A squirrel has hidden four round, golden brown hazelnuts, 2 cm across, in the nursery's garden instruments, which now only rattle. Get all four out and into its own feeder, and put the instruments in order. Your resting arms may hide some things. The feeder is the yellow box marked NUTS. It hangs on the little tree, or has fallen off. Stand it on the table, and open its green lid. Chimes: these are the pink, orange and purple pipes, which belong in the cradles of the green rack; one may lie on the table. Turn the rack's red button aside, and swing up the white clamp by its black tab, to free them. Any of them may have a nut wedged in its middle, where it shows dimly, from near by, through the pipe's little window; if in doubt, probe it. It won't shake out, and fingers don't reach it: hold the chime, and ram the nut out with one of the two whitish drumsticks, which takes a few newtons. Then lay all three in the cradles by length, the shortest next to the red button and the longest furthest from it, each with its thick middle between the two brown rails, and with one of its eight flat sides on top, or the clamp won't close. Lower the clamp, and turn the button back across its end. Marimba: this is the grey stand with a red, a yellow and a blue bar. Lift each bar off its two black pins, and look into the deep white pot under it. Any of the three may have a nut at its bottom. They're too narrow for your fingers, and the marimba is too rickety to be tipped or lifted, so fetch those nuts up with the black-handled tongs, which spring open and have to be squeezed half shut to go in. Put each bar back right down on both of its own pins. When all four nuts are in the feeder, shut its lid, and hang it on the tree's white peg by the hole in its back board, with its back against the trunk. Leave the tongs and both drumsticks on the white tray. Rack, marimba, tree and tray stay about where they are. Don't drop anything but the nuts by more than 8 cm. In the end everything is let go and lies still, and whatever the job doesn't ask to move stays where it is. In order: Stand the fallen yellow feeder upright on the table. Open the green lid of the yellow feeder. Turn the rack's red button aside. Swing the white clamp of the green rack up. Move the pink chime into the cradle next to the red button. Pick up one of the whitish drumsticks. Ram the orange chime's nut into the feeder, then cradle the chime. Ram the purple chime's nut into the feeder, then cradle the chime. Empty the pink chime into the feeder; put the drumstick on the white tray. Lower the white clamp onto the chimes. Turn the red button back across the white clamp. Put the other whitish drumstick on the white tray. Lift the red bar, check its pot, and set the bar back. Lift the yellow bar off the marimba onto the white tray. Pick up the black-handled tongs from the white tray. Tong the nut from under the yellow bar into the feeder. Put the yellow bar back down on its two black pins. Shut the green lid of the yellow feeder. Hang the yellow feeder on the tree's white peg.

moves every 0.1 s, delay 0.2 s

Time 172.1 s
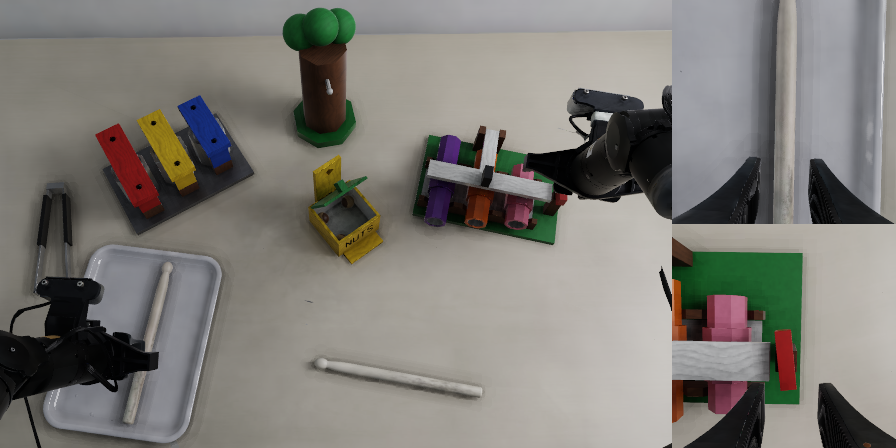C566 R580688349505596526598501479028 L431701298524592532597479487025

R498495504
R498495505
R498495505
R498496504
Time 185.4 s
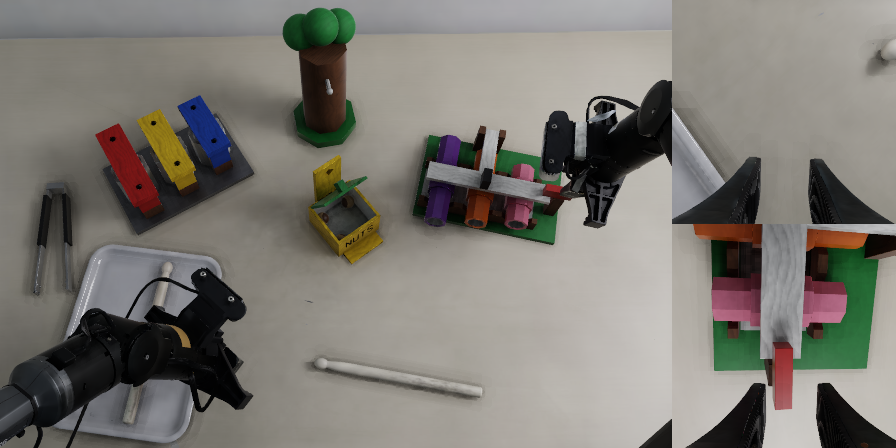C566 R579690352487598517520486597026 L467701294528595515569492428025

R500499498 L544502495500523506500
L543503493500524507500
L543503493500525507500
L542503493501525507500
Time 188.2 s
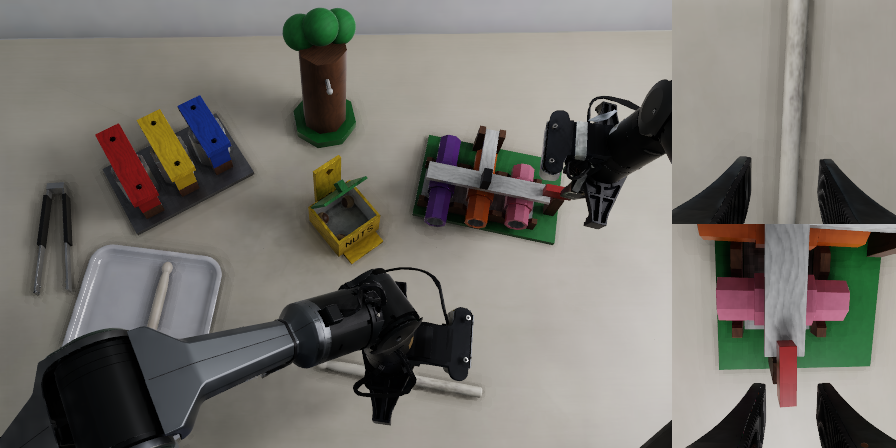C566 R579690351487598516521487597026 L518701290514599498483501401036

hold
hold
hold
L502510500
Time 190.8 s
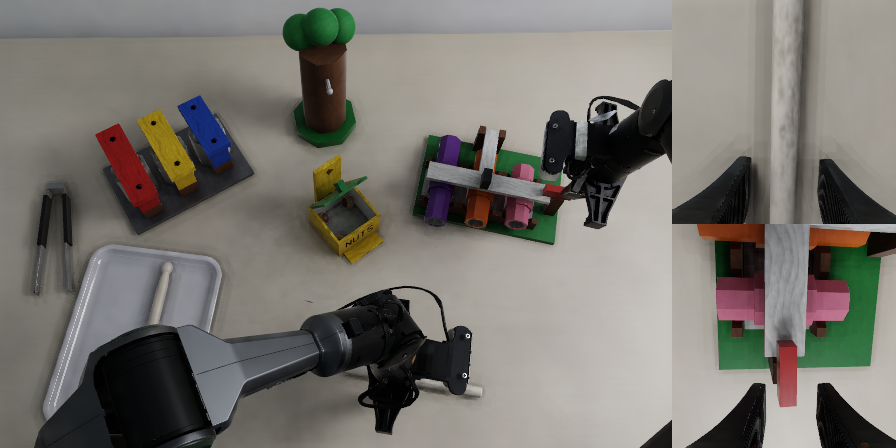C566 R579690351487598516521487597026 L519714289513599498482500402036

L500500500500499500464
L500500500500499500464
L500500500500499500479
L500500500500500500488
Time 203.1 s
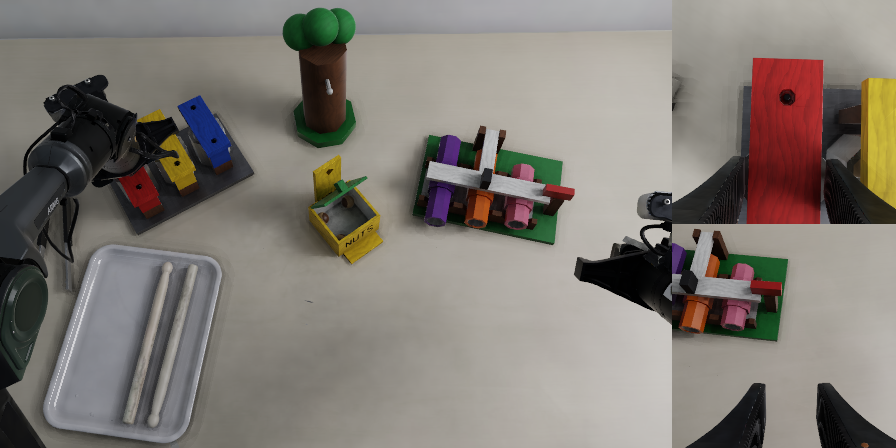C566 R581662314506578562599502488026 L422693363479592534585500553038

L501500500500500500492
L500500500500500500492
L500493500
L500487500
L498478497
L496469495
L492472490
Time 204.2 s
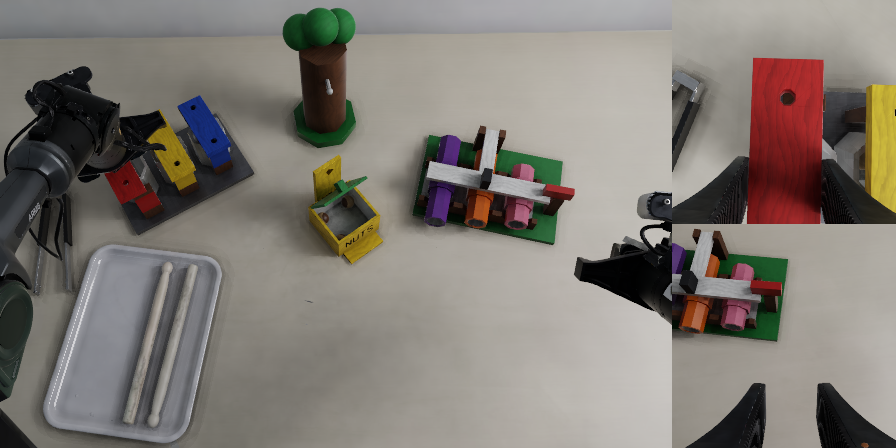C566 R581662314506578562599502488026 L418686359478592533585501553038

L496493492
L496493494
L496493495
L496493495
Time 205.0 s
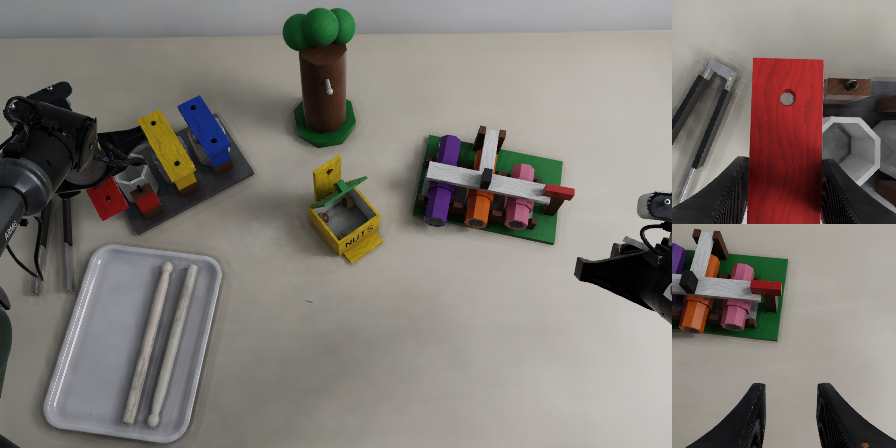C566 R581662314506578562599502488026 L415686354478592532585502553038

L501494501
L501495501
L501497501
hold
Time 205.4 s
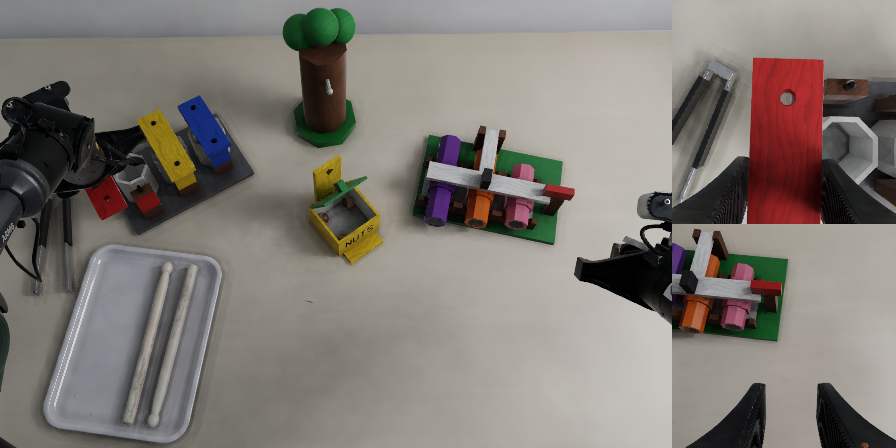C566 R581662314506578562599502488026 L415685354479592533585501553038

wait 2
L508498510
L514497517
L516497520
L517501516498501500490
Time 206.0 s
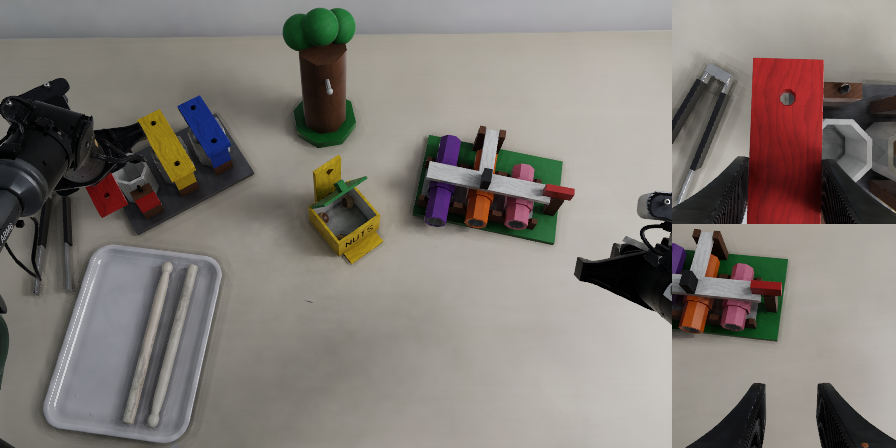C566 R581662314506578562599502488026 L416683357479591535585499553038

L515503512
L511504508
L508508504
L506511502
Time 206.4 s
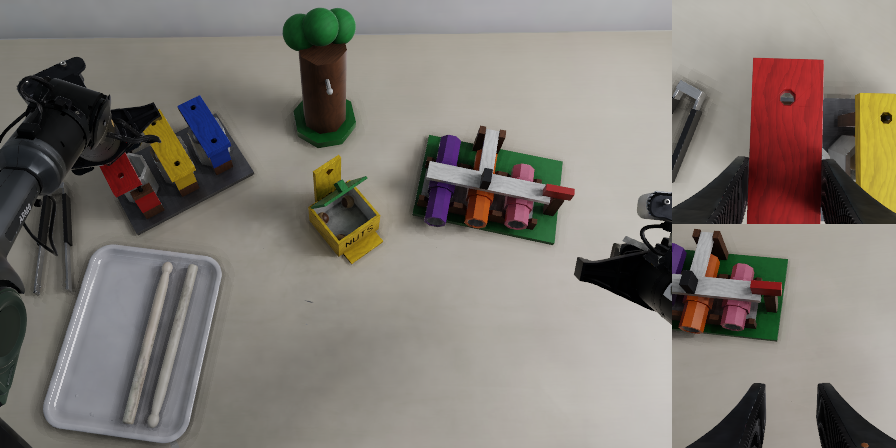C566 R581662314506578562599502488026 L420682363479591536586499551038

L505512502
L505510502
L504509502
L504510502
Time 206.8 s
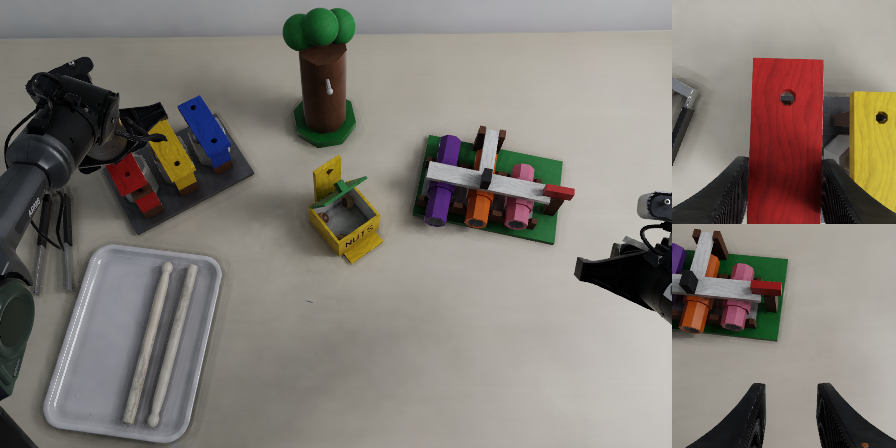C566 R581662314506578562599502488026 L421685363479592534586500552038

L503510502
L503509501
L503508500
L503507499
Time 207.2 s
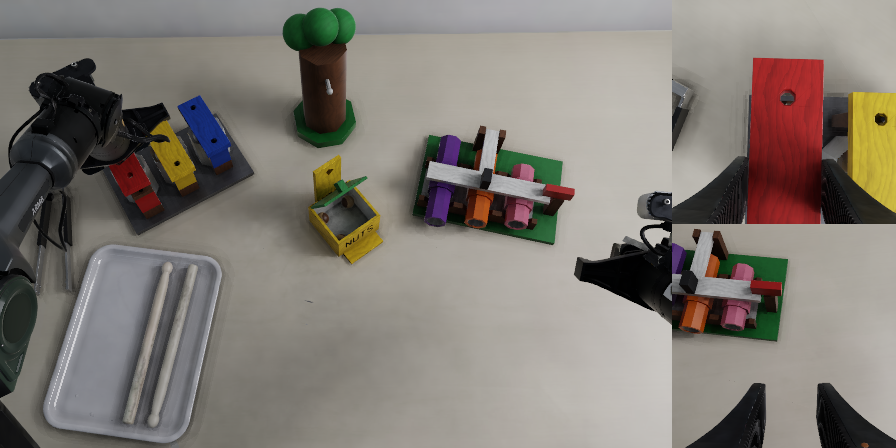C566 R581662314506578562599502488027 L421686363480591535585499552038

L502507499
L502506499
L501504499
hold
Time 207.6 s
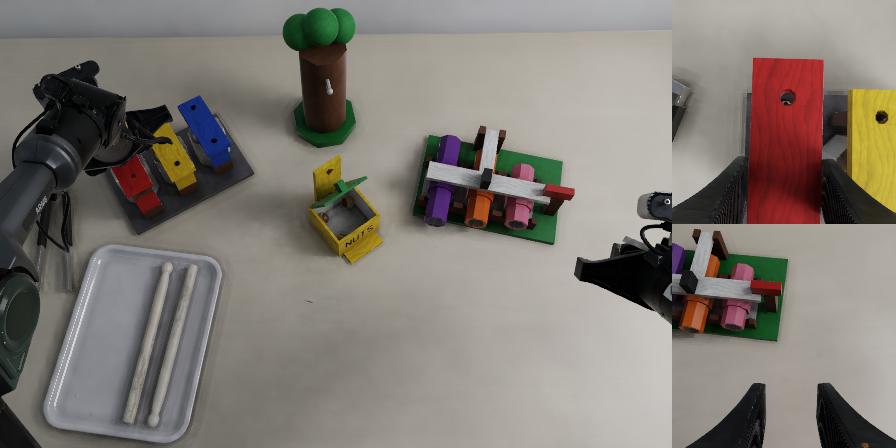C566 R581662314506578562599502488027 L422687363479592534585500552038

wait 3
L500501500
L500503499
L500504499
L500504499
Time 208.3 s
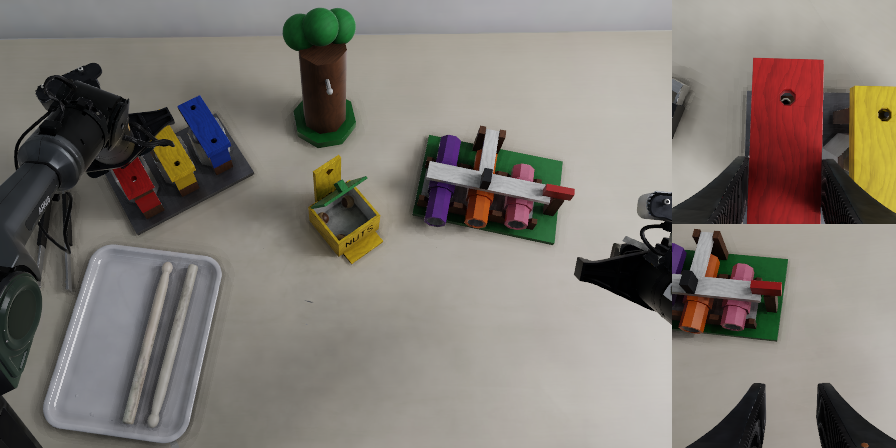C566 R581662314506578562599502488027 L422688363479592534585500552038

L500504499
L500504500
L500504500
L500504500
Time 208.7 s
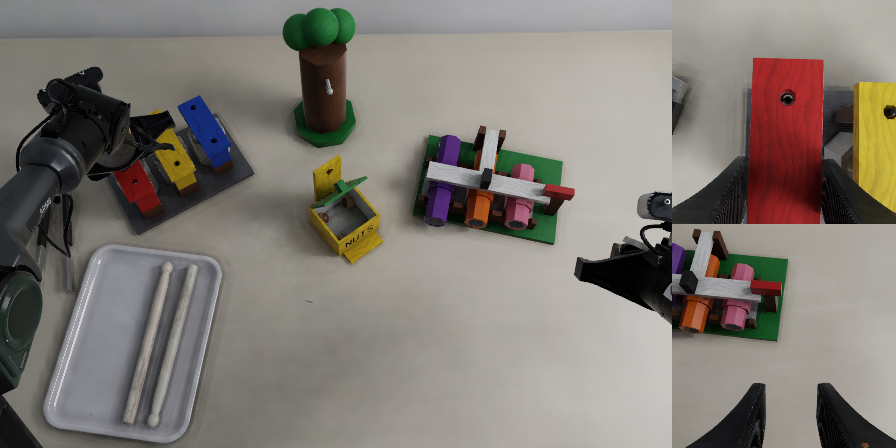C566 R581662314506578562599502488027 L422690363479592534585500552038

L500505500
L500506501
L500507501
L500508502
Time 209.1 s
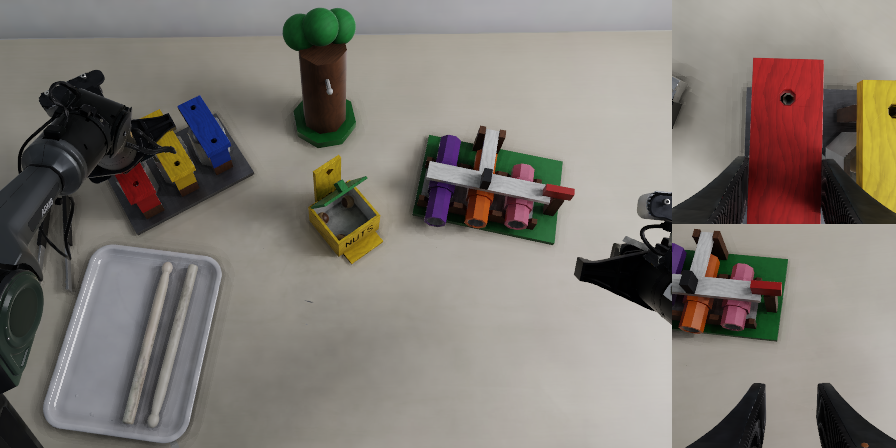C566 R581662314506578562599502488027 L422691363479592534585500552038

L500507501
L500504501
hold
hold
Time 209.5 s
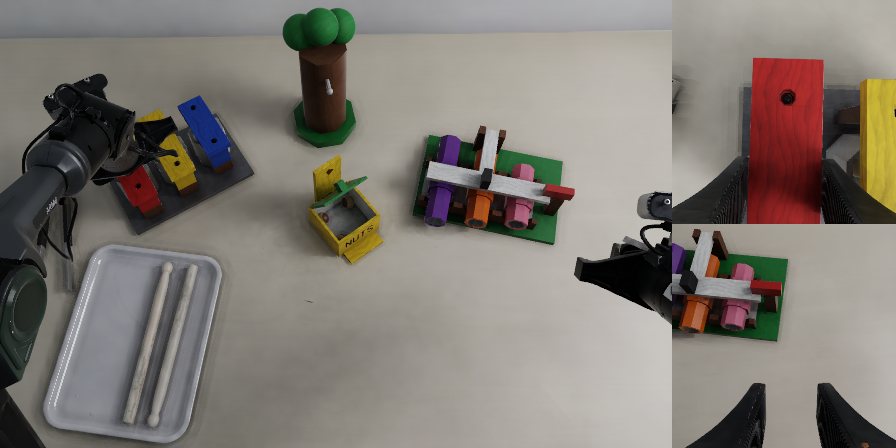C566 R581662314506578562599502488027 L422693363479592534585500552038

hold
L500500500500500500515
L500500500500500500515
L500500500500500500510
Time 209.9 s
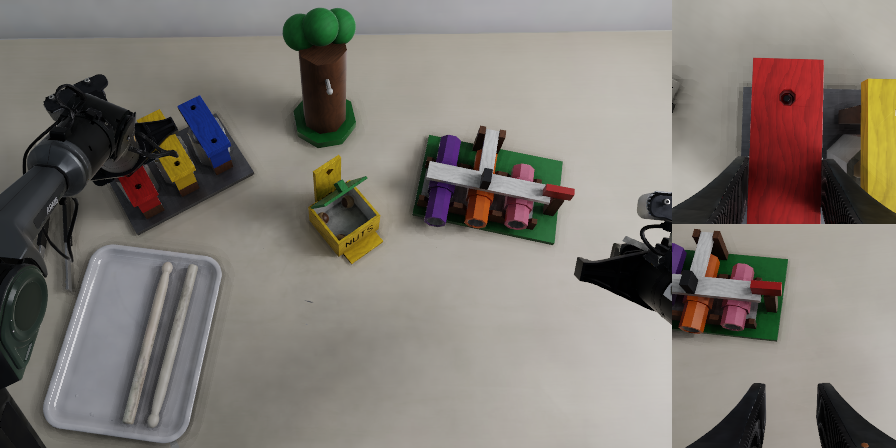C566 R581662314506578562599502488027 L422693363479592534585500552046

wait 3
L503487495
L506474490
L517467492
L526464496
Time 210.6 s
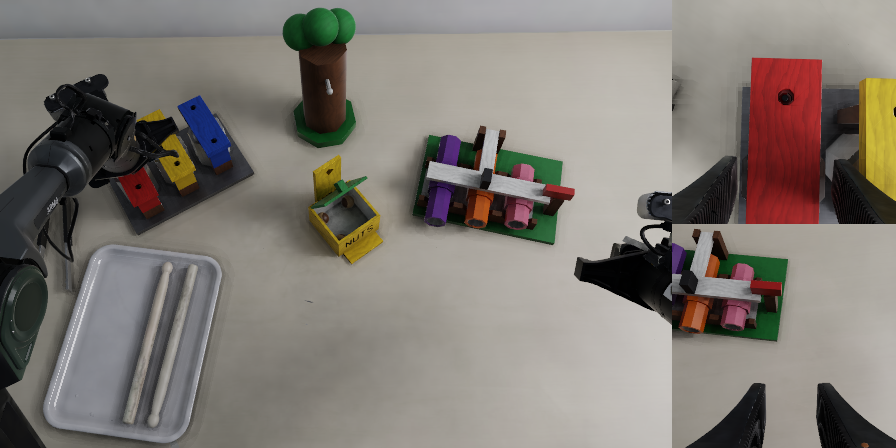C566 R581662314506578562599502488027 L423690362479591534586501551051

L534473507
L538482514
L531492513500497499500
L516508511499497499500
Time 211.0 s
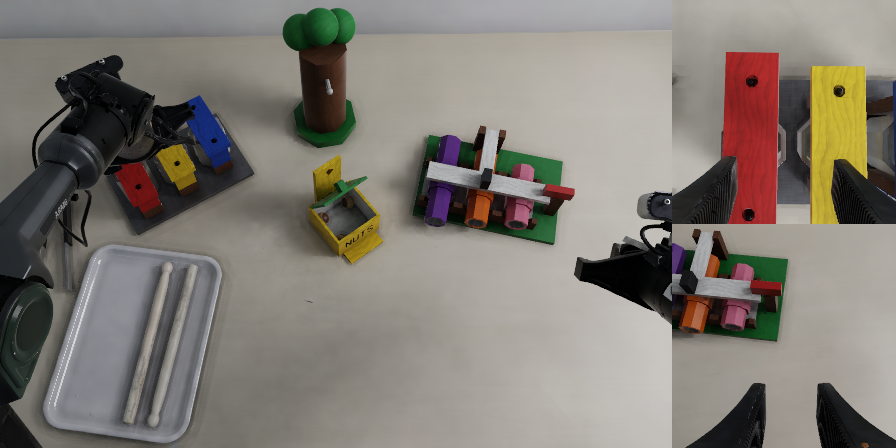C566 R581662314506578562599502488027 L434682365479591536586500551051

L503517509498497500500
L497514507
L495512508
L495509509
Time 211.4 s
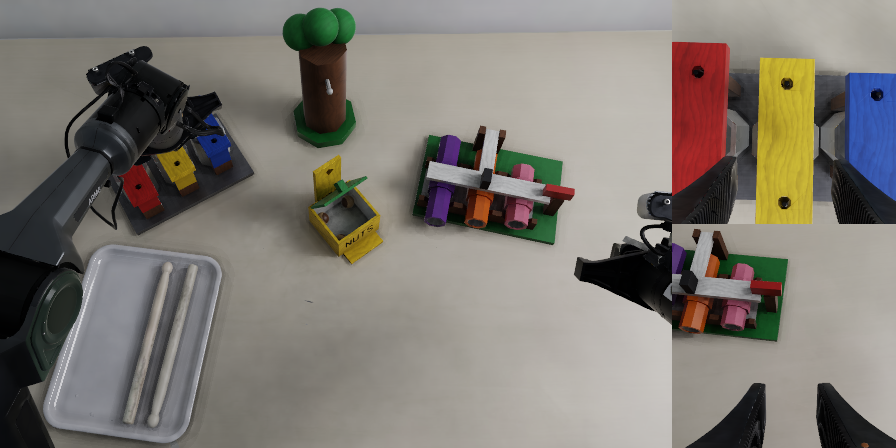C566 R581662314506578562599502488027 L438686367478592533585501552051

L495509509
L494507508
L493506507
L493506506
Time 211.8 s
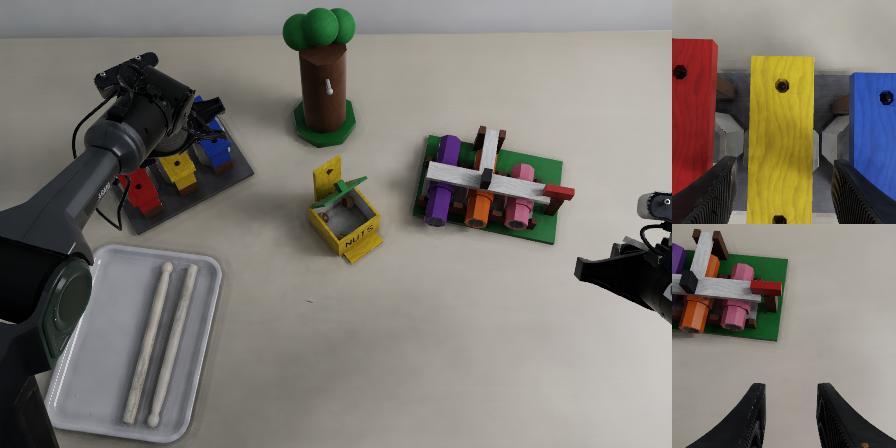C566 R581662314506578562599502488027 L438690369479592533586501552051

L493506506
L494506505
L494506505
L494503504
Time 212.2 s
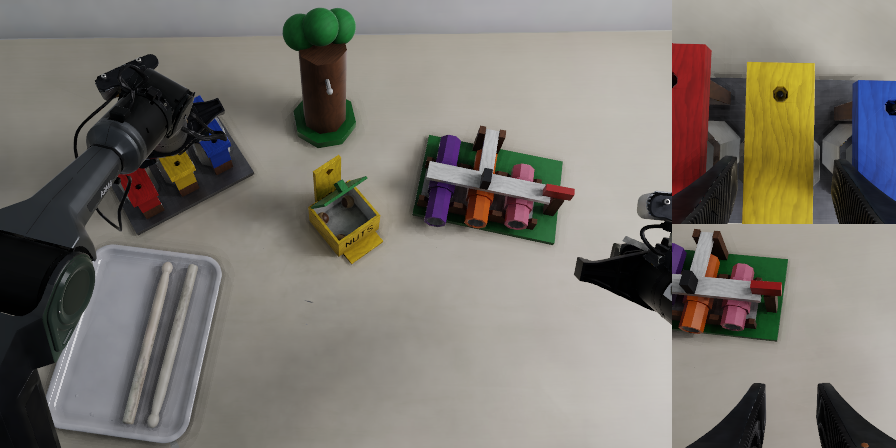C566 R581662314506578562599502488027 L437693370479592533586501552051

L494501503
L495499502
L496499502
L495499502
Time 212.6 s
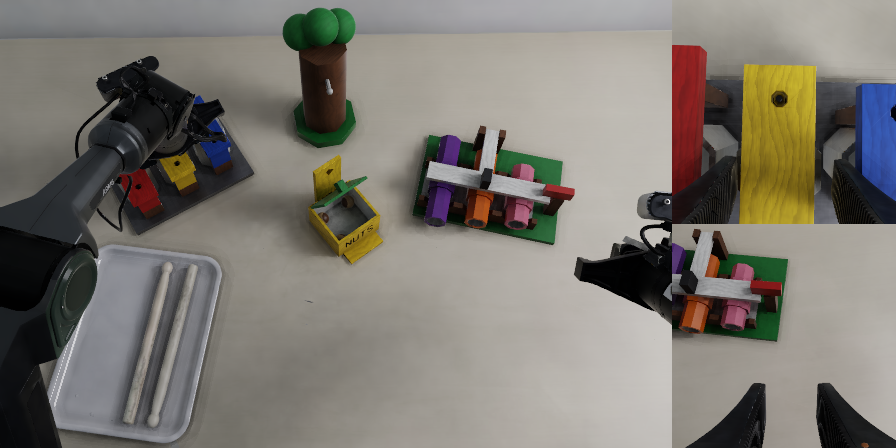C566 R581662314506578562599502488027 L436694371479592533585501552051

L496499502
L498499501
hold
hold
hold
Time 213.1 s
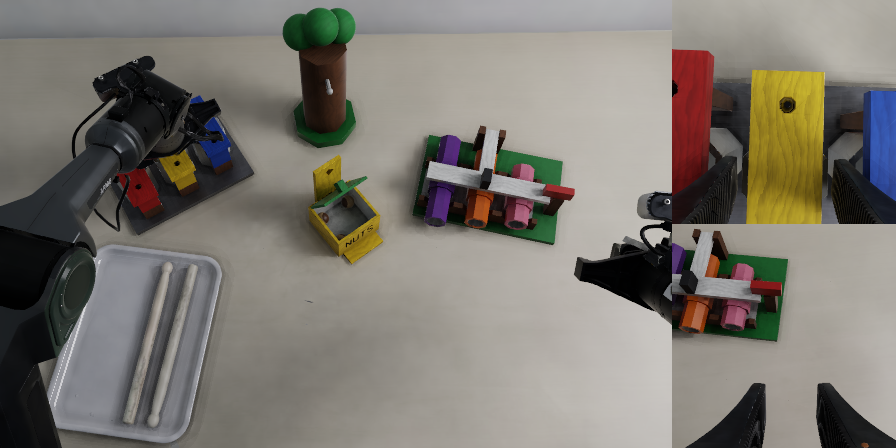C566 R581662314506578562599502488027 L435694371478592533585501553051

L500499501501500500478
L500499501501500500478
L500499500500500500488
L500500500500500500492
L500499500500500500492
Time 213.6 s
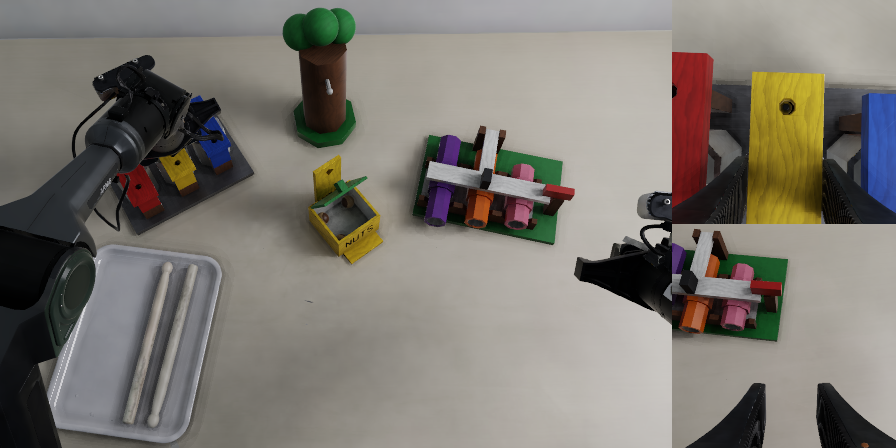C566 R581662314506578562599502488027 L435694371478592534585501553038

L500499500500500500492
L500493499
L500486499
L506478499
L513470498
L520474497
L524481497
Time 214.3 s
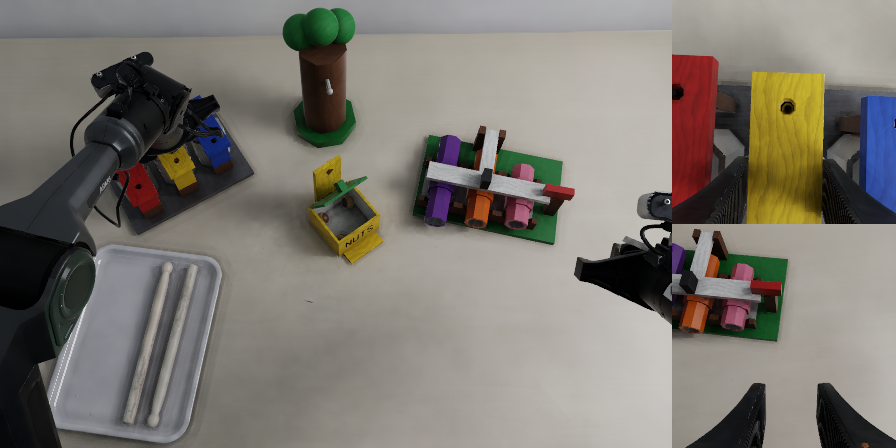C566 R581662314506578562599502488027 L435690371477592533584502554038

L524491495
L519496494
L515498495
L512500495
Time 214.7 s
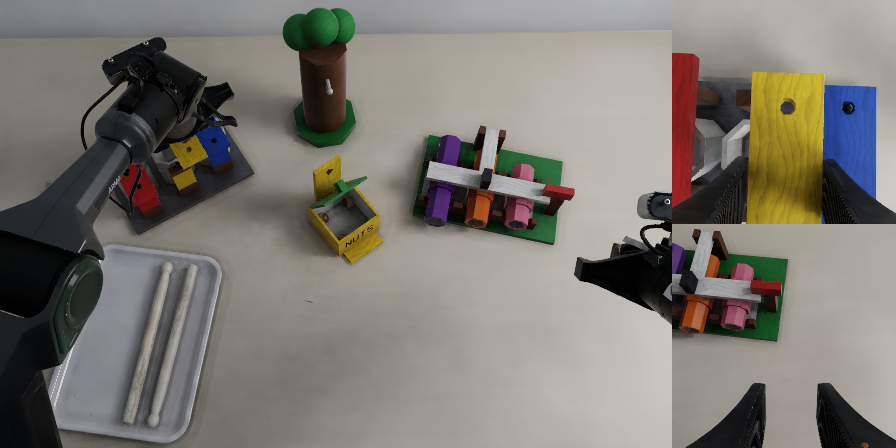C566 R581662314506578562599502488027 L442685372478591535585500553038

L511501495
L511501495
L511501496
L509501496
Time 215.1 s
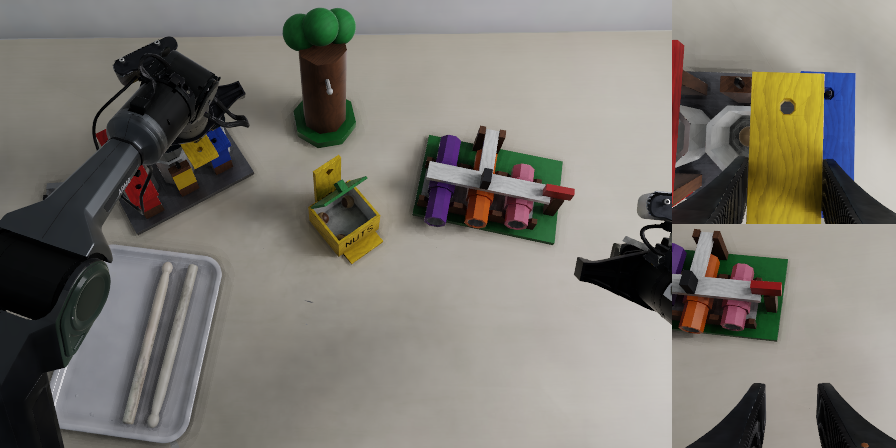C566 R581662314506578562599502488027 L446685371479591535585499553038

L505501496
L503501496
L501501496
L501501496
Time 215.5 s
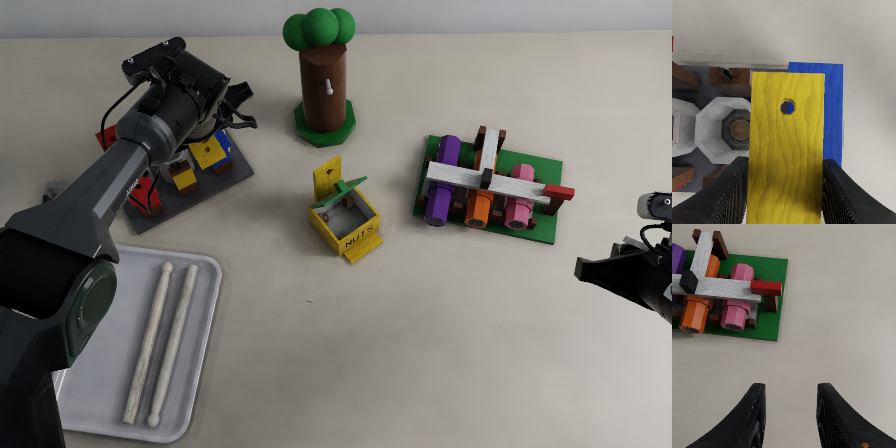C566 R581662314506578562599502488027 L448685371479591535585499553038

L501501496
L501501497
L501501498
hold
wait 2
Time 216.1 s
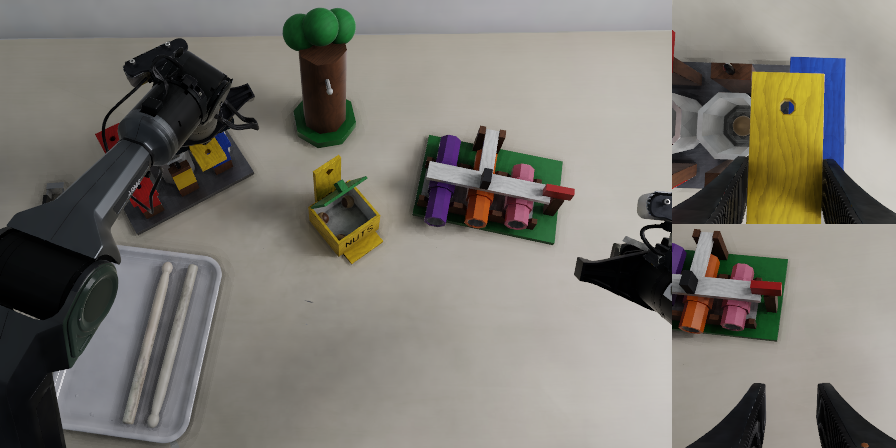C566 R581662314506578562599502488027 L448685370478591534585501553038

hold
L508500488500497499490
L515501475501494499490
L515501474500494499490
L512501469500493500490
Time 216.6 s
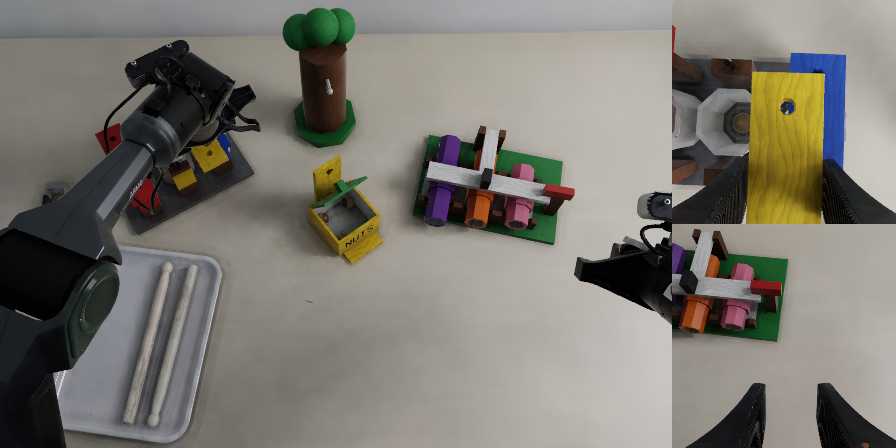C566 R581662314506578562599502488027 L450686367477591533583501555038

L509502464500491500490
L507504461500490501490
L510512463500490501490
L511520466500490500490
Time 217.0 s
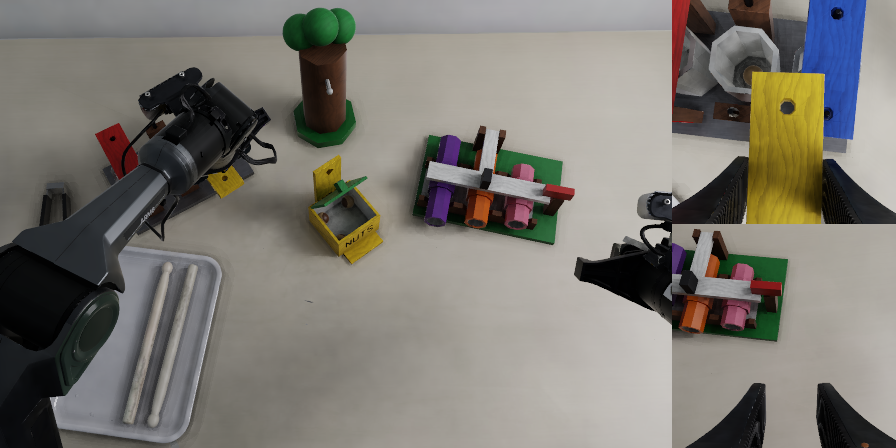C566 R581662314506578562599502488027 L454687357474591531578501562038

L510522470500490500490
L512528479500492499490
L515531488501494498490
L515535493500496498490
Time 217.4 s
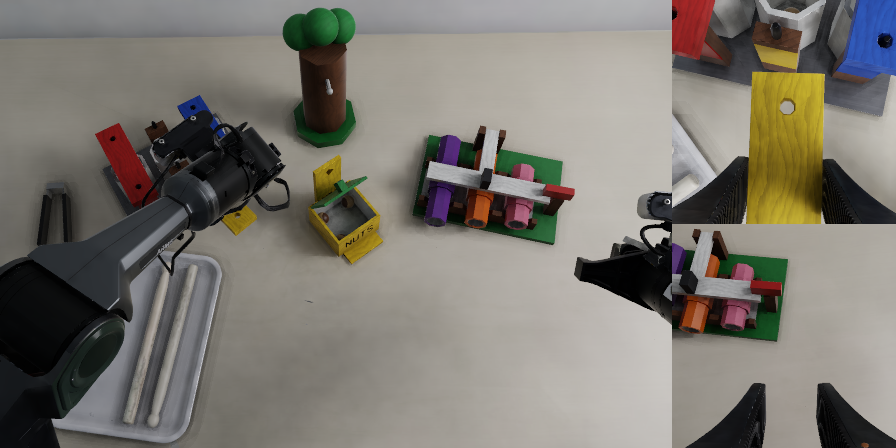C566 R581662314506578562599502488027 L458693346469591527571503571038

L509526495
L505524497
L502522498
L501524498
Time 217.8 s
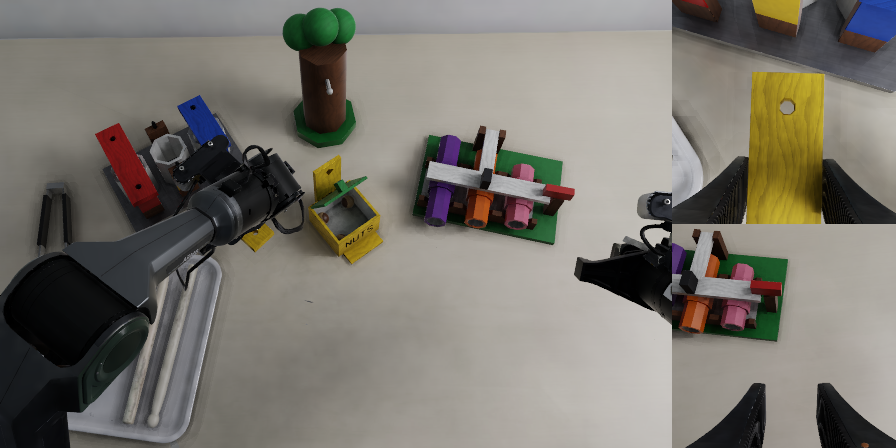C566 R581662314506578562599502488027 L462701345470591527568501573038

L501522497
L501518498
L500514498
L499513498
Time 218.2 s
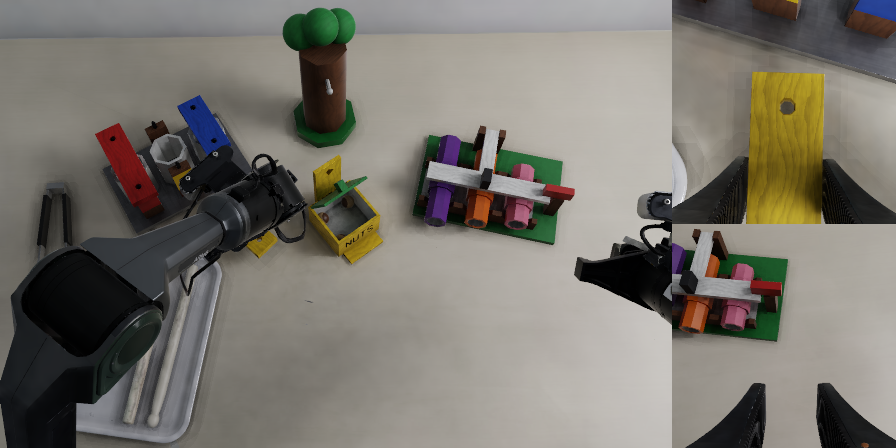C566 R581662314506578562599502488027 L462708345470591527568501573038

L499513497
L499513497
L499513497
L499511497
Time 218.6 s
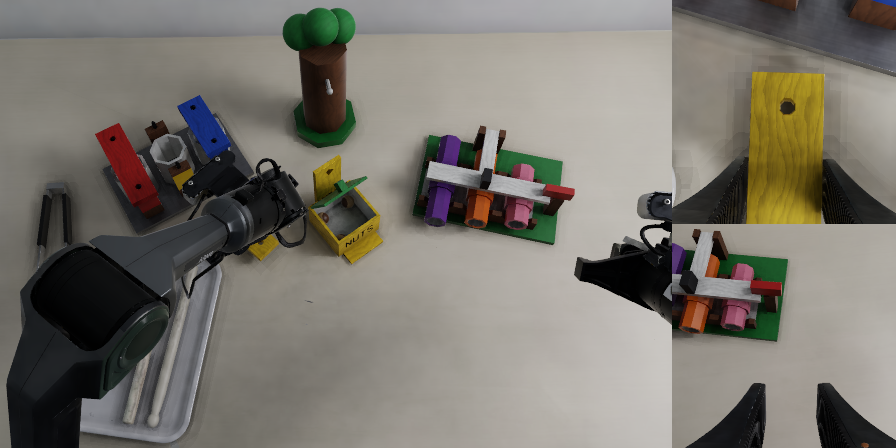C566 R581662314506578562599502488027 L462710345470591527568501573038

L499508497
L499506497
L499505497
L499505497
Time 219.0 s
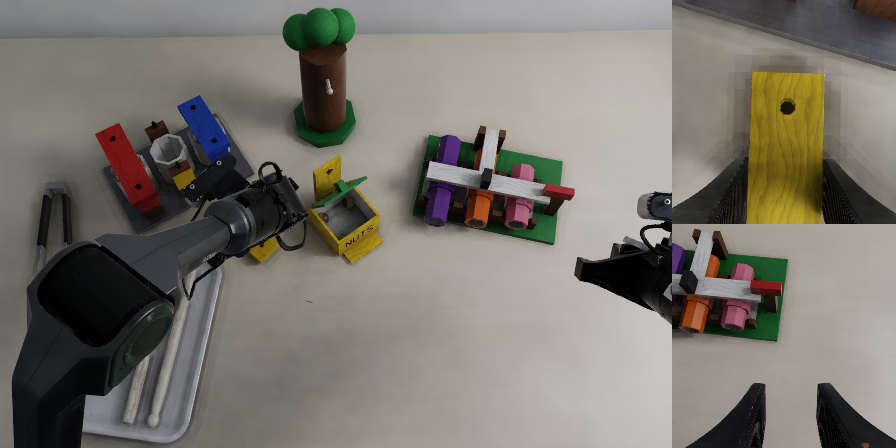C566 R581662314506578562599502488027 L462712345470591527568501573038

L499504498
L500502499
hold
hold
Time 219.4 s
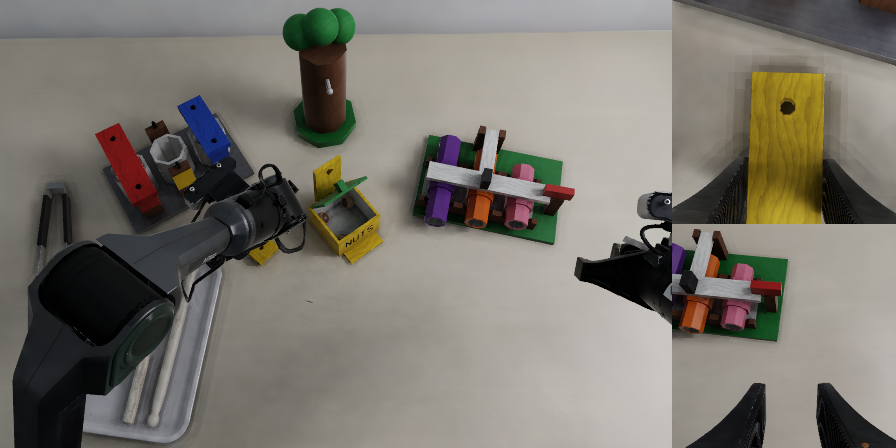C566 R581662314506578562599502488027 L462713345470591527568501573038

hold
L500500500500500499515
L500500500500500499515
L500500500500500499510
hold
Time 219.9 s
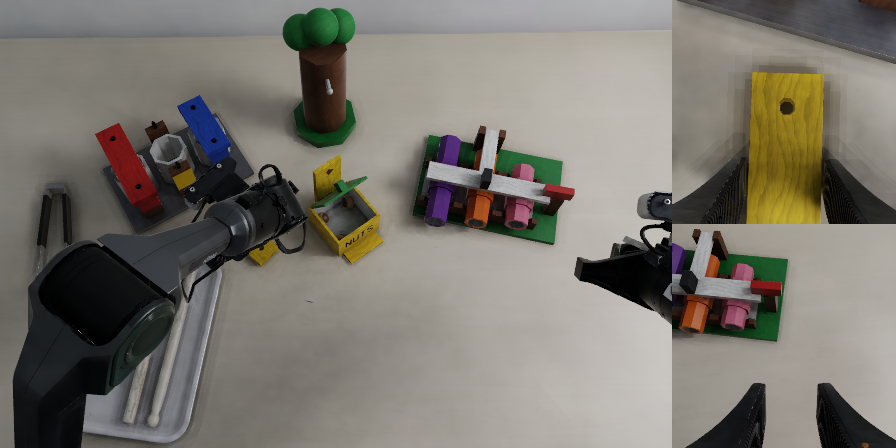C566 R581662314506578562599502488027 L462713344470592527569501573051

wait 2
L504484495
L509470490
L494467493496503500500
L478470498493506500500
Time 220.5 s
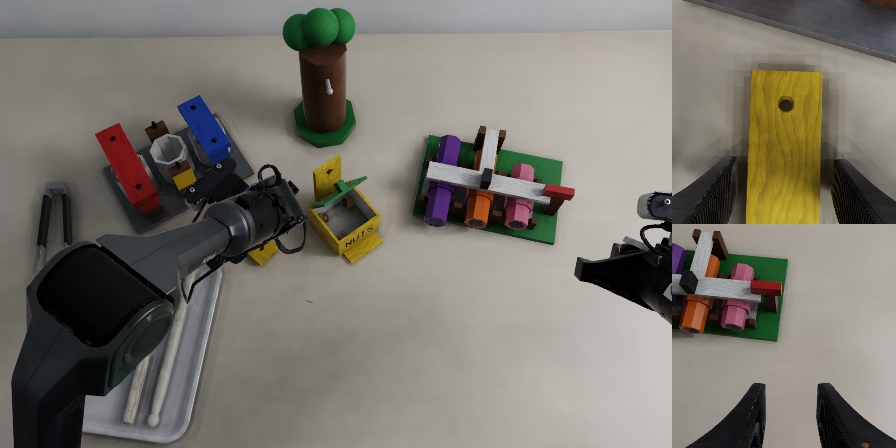C566 R581662314506578562599502488027 L463709343471592527569500573051

L477480501493506500500
L468487500492506499500
L463492497492508498500
L457493495491510497500
